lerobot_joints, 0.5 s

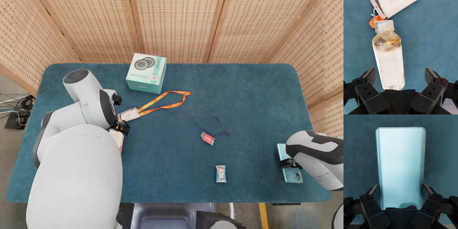R joints -8 7 -31 -152 7 152 -94, 307 -514 59, -7 4 -100, 7 -100 -5, 72. L joints 75 -29 -79 -151 -42 123 -9, 357 232 115, -20 -10 -98, -6 -99 11, 85. Camera 166 -19 859, 37 3 -93, 10 -99 1
{"right_j1.pos": -7.7, "right_j2.pos": 6.5, "right_j3.pos": -31.3, "right_j4.pos": -151.5, "right_j5.pos": 6.7, "right_j6.pos": 152.3, "right_j7.pos": -94.4, "right_grip.pos": 84, "left_j1.pos": 74.9, "left_j2.pos": -29.4, "left_j3.pos": -78.7, "left_j4.pos": -151.5, "left_j5.pos": -42.4, "left_j6.pos": 123.4, "left_j7.pos": -9.4, "left_grip.pos": 100}

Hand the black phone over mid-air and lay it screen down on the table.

{"right_j1.pos": -9.2, "right_j2.pos": 7.7, "right_j3.pos": -30.1, "right_j4.pos": -153.8, "right_j5.pos": 11.3, "right_j6.pos": 160.2, "right_j7.pos": -101.7, "right_grip.pos": 68, "left_j1.pos": 88.3, "left_j2.pos": -30.4, "left_j3.pos": -90.9, "left_j4.pos": -146.4, "left_j5.pos": -35.6, "left_j6.pos": 120.7, "left_j7.pos": -19.6, "left_grip.pos": 100}
